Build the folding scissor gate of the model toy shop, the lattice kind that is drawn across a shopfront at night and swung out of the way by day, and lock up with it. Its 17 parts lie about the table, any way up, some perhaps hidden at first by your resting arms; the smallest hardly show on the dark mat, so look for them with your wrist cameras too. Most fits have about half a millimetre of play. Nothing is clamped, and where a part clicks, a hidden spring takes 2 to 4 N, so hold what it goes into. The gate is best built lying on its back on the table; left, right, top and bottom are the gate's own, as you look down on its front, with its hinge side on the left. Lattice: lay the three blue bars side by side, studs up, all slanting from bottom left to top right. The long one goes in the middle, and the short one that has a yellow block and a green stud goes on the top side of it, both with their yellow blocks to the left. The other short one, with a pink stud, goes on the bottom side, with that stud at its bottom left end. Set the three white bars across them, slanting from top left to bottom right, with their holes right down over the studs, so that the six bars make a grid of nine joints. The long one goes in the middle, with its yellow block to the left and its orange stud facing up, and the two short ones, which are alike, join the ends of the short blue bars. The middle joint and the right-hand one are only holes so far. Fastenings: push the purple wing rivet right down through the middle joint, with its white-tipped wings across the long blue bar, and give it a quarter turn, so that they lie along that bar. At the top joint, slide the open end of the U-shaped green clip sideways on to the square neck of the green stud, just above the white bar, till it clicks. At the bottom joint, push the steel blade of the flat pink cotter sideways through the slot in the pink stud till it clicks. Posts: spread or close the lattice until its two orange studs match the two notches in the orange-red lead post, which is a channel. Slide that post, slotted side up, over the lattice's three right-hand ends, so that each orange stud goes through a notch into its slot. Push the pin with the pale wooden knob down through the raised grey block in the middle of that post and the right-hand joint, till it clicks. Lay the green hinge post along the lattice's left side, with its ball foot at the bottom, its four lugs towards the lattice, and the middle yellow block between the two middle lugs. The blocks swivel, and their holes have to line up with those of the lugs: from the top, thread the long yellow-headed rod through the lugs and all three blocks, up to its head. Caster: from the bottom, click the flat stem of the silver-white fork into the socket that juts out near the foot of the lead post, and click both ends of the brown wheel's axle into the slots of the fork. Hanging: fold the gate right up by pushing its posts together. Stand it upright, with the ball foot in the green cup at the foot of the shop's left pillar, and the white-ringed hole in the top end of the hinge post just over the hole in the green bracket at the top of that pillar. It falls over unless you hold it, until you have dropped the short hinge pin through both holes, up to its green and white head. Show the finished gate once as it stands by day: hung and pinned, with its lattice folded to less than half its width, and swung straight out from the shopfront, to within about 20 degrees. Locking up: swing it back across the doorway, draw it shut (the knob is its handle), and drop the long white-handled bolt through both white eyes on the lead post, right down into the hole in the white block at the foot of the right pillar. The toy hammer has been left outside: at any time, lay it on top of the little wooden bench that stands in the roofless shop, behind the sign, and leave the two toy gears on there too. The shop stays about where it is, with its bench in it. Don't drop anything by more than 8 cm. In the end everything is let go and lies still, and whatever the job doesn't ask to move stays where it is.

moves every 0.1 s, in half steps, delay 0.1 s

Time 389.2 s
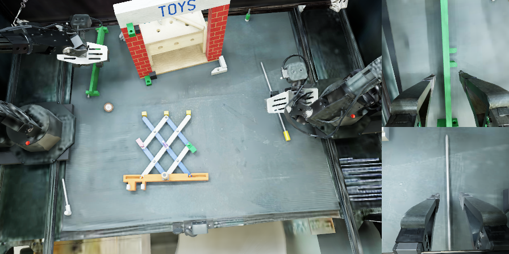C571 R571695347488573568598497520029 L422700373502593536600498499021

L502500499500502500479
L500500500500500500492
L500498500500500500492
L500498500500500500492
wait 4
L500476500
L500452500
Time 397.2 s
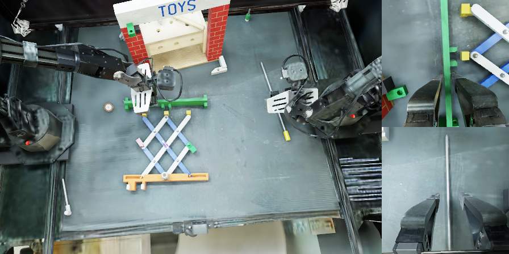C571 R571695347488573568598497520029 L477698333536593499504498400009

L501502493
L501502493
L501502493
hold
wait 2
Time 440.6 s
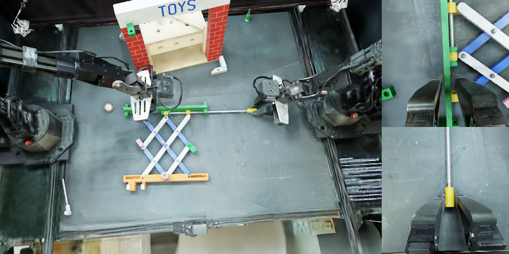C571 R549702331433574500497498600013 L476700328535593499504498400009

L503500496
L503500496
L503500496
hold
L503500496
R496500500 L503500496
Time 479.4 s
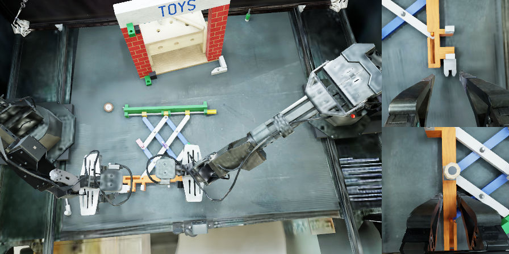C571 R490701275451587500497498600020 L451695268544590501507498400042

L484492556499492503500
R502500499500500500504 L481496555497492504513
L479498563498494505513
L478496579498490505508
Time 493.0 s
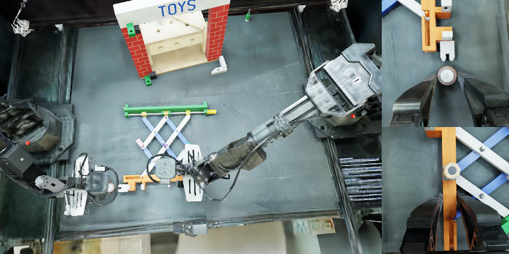C571 R490701276451587501498498600020 L445702265551586499505497400029

R500500500500500500490 L500498496
L500498496
R500500500500500500504
hold
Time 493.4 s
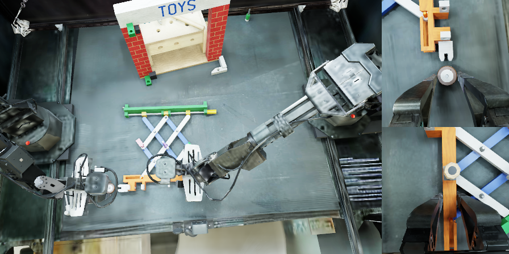C571 R490701276451587501498498600020 L445702265551586499503497400029

hold
hold
R500500500500500500490 L503504501
L505510502
R500500500500500500504 L506516503503502501490
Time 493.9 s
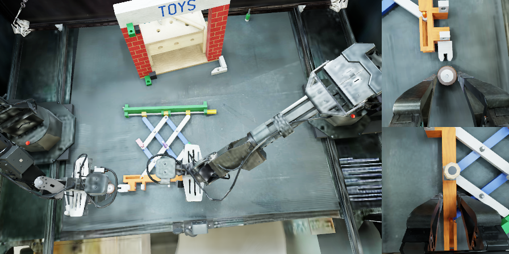C571 R490701276451587501498498600020 L445702264552586499503496400029

L506512503
L506506503
R500500500500500500490 L505504506
L505502504
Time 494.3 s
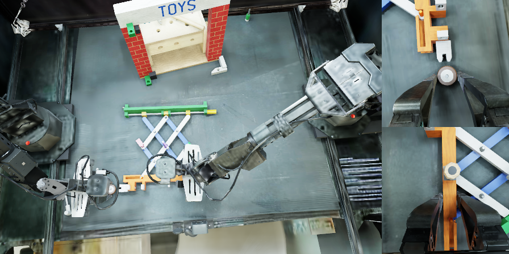C571 R490701276451587501498498600020 L445704264551586499501498400029

R500500500500500500504 L505500504
L503500505
L502500504
hold
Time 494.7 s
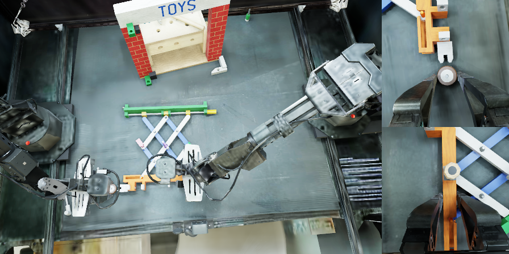C571 R490701276451587501498498600020 L445704265551586499502498400029

hold
R500500500500500500490
hold
R500500500500500500504
hold
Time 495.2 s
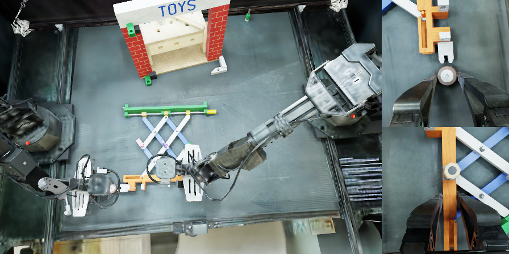C571 R490701276451587501498498600020 L445704265551586499502498400029

L502500499
L503500501
L504500500
R500500500500500500490 L506500499
L506500499499500498490
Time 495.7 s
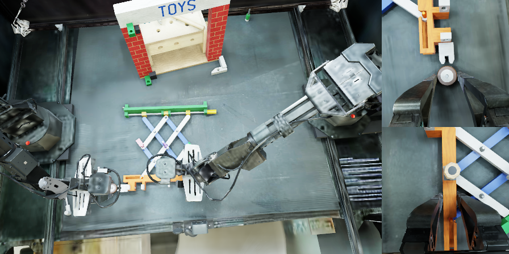C571 R490701276451587501498498600020 L446704265551586499503497400029

R500500500500500500504 L508500498
L508500498
L506500499
L511500499
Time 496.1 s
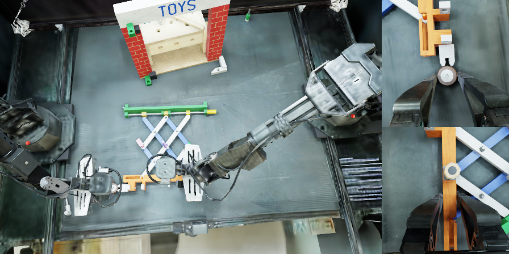C571 R490701276451587501498498600020 L447704265551586499503497400029

R500500500500500500490 L517498498
L522496495
R500500500500500500504 L527494495
L529494496
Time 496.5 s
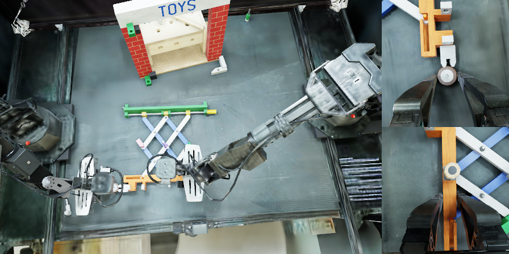C571 R490701276451587501498498600020 L447704265551586499502498400029

R496498500 L535494498
R494500501501500502490 L538492500
R492500502 L541492501
R490500503499500503504 L538494503
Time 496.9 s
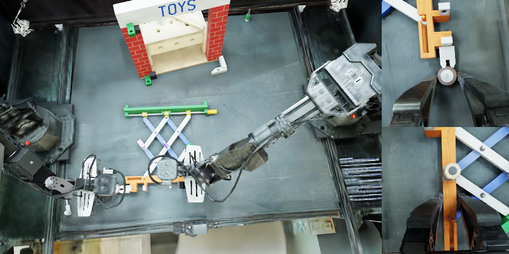C571 R492701275452588501497497600020 L449704265550586498500498400029

R488500504 L540492504498494496490
R487500505499500503490 L544490506498494496490
R485498506 L542490507498492496490
R485500506499500503504 L535492507498494496490
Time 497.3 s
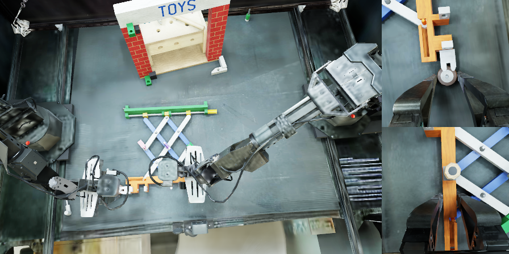C571 R492701275452588501497497600020 L452704265550586498502497400029

R486500503 L523492501
R486500503499500503490 L524492503
R486500503 L524492503
R486500503499500503504 L524492503
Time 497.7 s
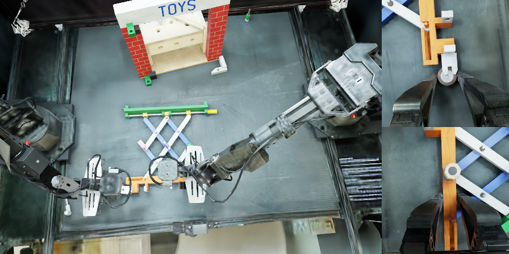C571 R492701275452588501497497600020 L452704265550586498502497400029

R486500503 L524492503
R486500503499500503490 L524492503
R486500503 L524492503
R486500503499500503504 L524492503
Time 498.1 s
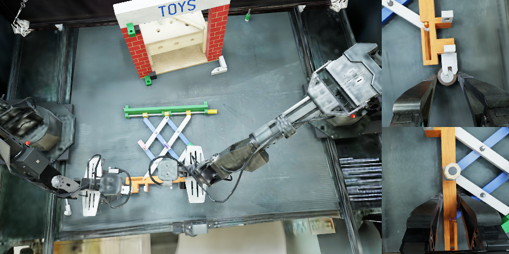C571 R492701275452588501497497600020 L452704265550586498502497400029

R486500503 L524492503
R486500503499500503490 L524492503
R486500503 L524492503
R486500503499500503504 L524492503
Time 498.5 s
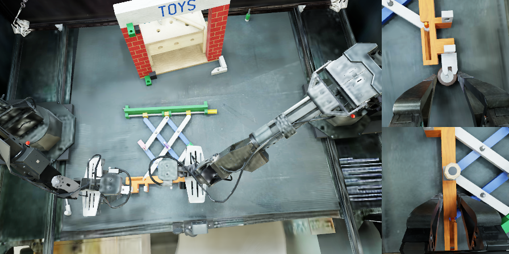C571 R492701275452588501497497600020 L452704265550586498502497400029

R486500503 L524492503
R486500503499500503490 L524492503
R486500503 L524492503
R486500503499500503504 L524492503
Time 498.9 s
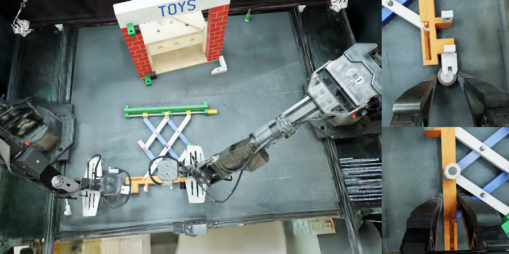C571 R492701275452588501497497600020 L452704265550586498502497400029

R486500503 L524492503
R486500503499500503490 L524492503
R486500503 L516494501
R486500503499500503504 L509494500
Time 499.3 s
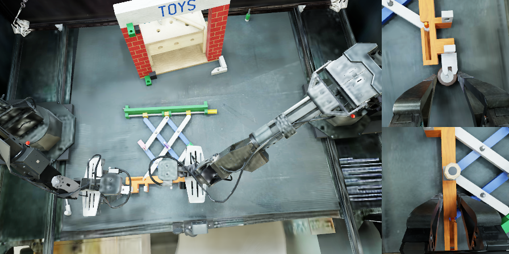C571 R492701275452588501497497600020 L452704265550586498502497400029

R486500503 L509494500
R486500503499500503490 L504496498
R486500503 L496496497
R486500503499500503504 L494496497
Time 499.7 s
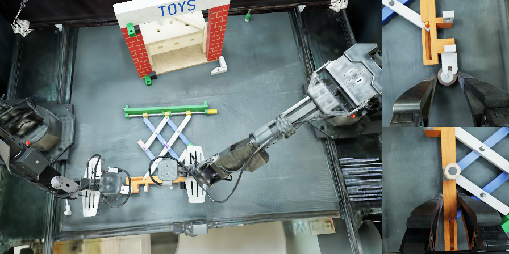C571 R492701275452588501497497600020 L452704265551586499504496400029

R486500503 L492498493
R488498504499502503490 L492496489
R490498503 L494496489
R493500504499502503504 L496498493
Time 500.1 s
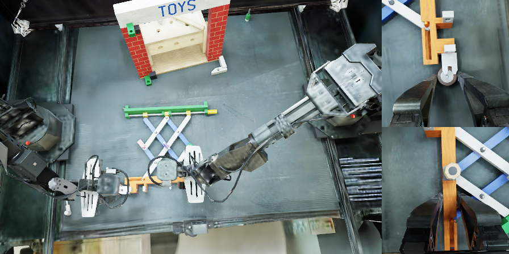C571 R491701275451587501496497600020 L451704265551586500504497400029

R496500505 L499498494
R497500506498502501490 L499498494
R497500504 L500498496
R498500505500502500504 L500496496
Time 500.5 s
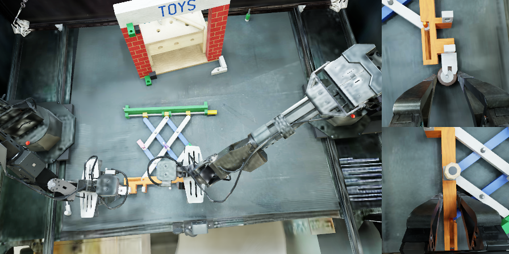C571 R490701275451587501496497600020 L450704264551586499504497400029

R498500505 L500498496
R498500505500502500490 L500498496
R498500505 L500498496
R498500505500502500504
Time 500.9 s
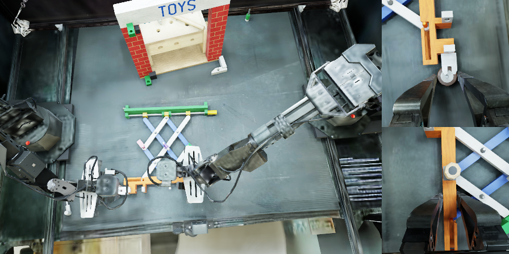C571 R490701275450587501496497600020 L450704264551586499504497400029

R498500505
R498500505
R500498504500500500490
hold
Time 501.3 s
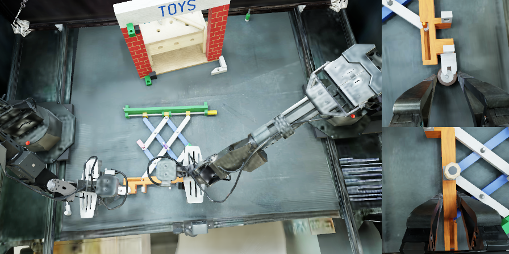C571 R490701275450587501496497600020 L450704264551586499503497400029

R500500504499500498504
hold
R502500504500500500490
hold
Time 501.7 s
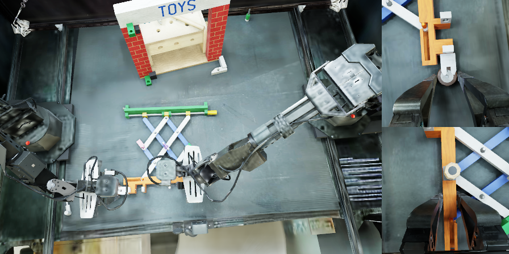C571 R490701275451587500496498600020 L450704264552586499503497400029

R499500503502500499504
hold
R499500503500500500490
hold
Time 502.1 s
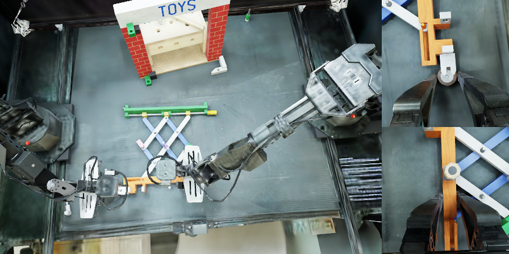C571 R490701275450587500496498600020 L450704264552586499503497400029

R501500502500502500504
hold
R502500499500500500490
hold
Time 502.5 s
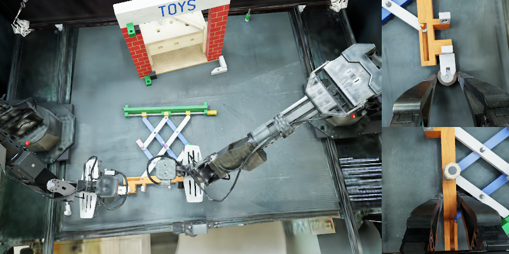C571 R490701275450587500496497600020 L450704264552586499503497400029

R502500499500500500504 L498498496
L499498494
R502500499500500500490 L497500495
L499500494
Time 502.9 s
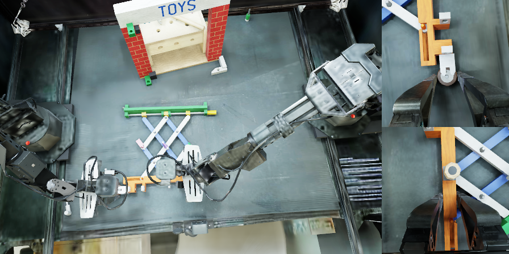C571 R490701275450587501497497600020 L450704264551586500504497400029

R502500499500500500504 L499500494
L502500495
R501498497500500500490 L504500495
L506498495
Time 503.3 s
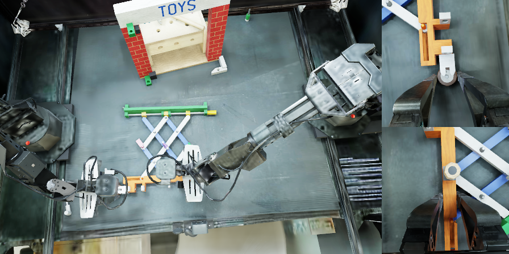C571 R490701275450587501497497600020 L450704264551586500504497400029

R501498497500500500504 L507498496
L509500495
R501498497500500500490 L511498494
L510500497
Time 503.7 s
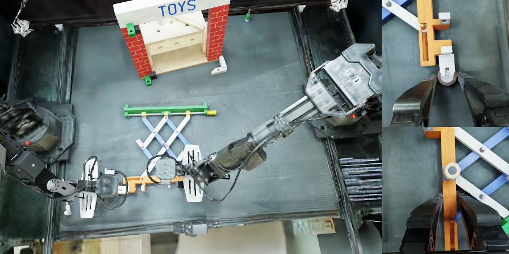C571 R490701275450587501497497600020 L450704264551586499504497400029

R501498497500500500504 L509500495
L508500498
R501500497500500500490 L508498498
L508500498
